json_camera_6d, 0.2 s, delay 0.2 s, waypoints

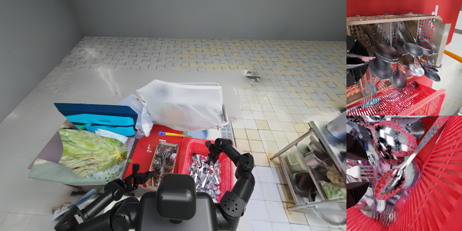R 348 437 1262, 6 71 70, 97 -21 14, 35. L -168 468 1125, 61 -1 79, 79 7 -61, 11. Camera 1337, -2 -63 -77
{"right": {"position": [0.348, 0.437, 1.262], "rotation": [-0.244, -0.671, 0.700, 0.968, -0.211, 0.136], "gripper": 0.035}, "left": {"position": [-0.168, 0.468, 1.125], "rotation": [0.046, -0.997, -0.054, 0.789, 0.070, -0.610], "gripper": 0.011}}

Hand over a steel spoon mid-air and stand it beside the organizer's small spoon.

{"right": {"position": [0.349, 0.440, 1.266], "rotation": [-0.242, -0.672, 0.700, 0.969, -0.207, 0.137], "gripper": 0.036}, "left": {"position": [-0.167, 0.467, 1.124], "rotation": [0.046, -0.997, -0.055, 0.788, 0.070, -0.612], "gripper": 0.040}}
